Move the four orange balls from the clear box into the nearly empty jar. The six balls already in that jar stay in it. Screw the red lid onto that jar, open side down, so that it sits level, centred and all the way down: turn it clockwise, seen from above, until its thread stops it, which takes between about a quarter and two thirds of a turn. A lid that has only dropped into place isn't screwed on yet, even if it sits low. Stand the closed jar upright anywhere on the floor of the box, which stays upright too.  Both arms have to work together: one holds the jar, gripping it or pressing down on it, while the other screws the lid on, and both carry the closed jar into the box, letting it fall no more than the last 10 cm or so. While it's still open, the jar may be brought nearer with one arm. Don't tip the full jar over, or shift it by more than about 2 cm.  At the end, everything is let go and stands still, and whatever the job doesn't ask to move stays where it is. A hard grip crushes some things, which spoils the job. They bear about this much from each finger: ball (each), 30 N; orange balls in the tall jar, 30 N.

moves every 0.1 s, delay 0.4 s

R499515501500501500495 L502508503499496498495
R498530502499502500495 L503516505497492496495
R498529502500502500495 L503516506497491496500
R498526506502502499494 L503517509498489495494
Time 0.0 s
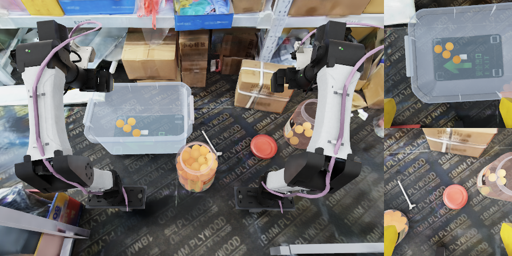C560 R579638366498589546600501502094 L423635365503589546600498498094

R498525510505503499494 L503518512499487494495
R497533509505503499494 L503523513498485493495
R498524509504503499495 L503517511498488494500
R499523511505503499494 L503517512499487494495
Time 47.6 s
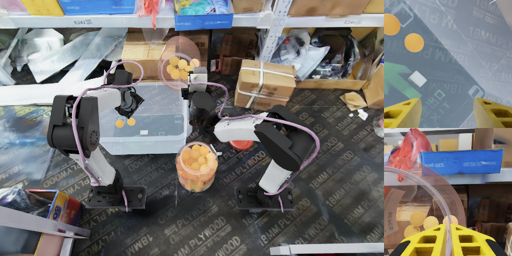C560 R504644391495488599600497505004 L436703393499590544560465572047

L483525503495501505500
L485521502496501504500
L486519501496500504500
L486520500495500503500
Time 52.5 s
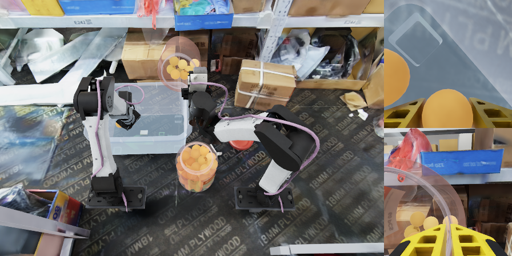C560 R504644391495488599600497505004 L423742400489591540564476573037

L519419495504501496500
L529427486504501494500
L538435477503501492500
L542440471503501489500
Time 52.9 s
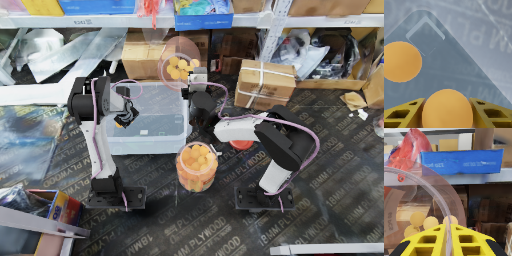C560 R504644391495488599600497505004 L424727399489591539564477573037

L541440470504500487500
L539438470506500485500
L538437470508500484500
L538437468509501482500
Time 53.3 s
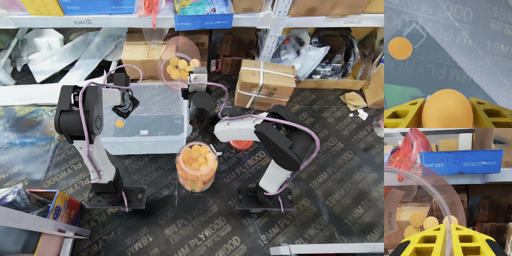C560 R504644391495488599600497505004 L433706395493589545565470570037

L538438467509501481500
L537438466508501481500
L537439466508502481500
L538438467509502481500
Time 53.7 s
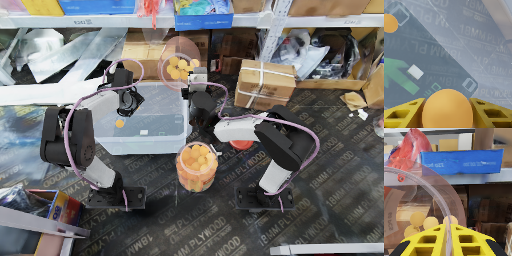C560 R504644391495488599600497505004 L444686386505585553561456566037

L538433470510502480500
L542429478512501480500
L544427485513501479500
L549433499512500480500
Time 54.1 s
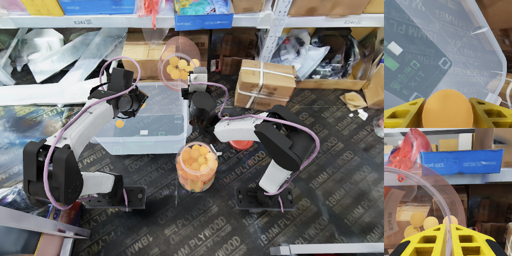C560 R504644391495488599600497505004 L454670376518578560554441560037

L550438511512499481500
L545449522511498483500
L540459529511497485500
L532464529511497487500
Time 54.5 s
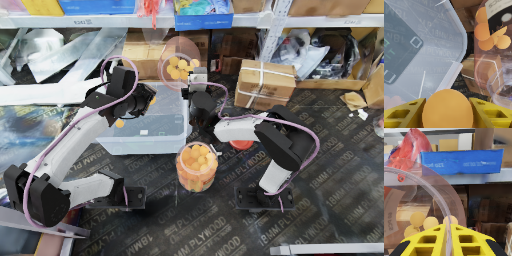C560 R504644391495488599600497505004 L468652370534567566545427551037

L526470527510498489500
L521473525510499490500
L517477523509499491500
L515478520509499492500
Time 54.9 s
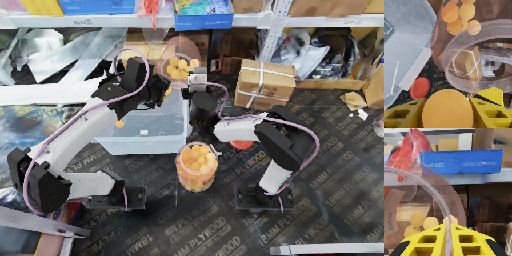C560 R504644391495488599600497505004 L481646376539561569538421549037

L511475515509500493500
L510474513509500493500
L509474512508500494500
L509477512507500494500
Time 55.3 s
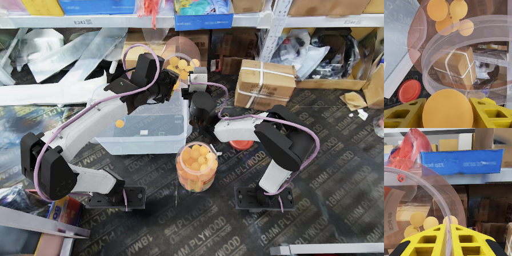C560 R504644391495488599600497505004 L486648382540559570535420548037

L509478512507500494500
L509478512507500494500
L509477512508500494500
L508476510507500494500
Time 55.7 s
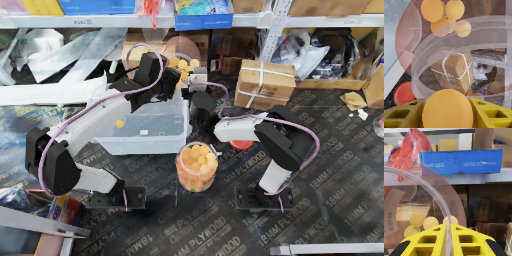C560 R504644391495488599600497505004 L487648384540558571534419547037

L506475508507500495500
L505476506506500495500
L504476505506500495500
L504476505506500495500
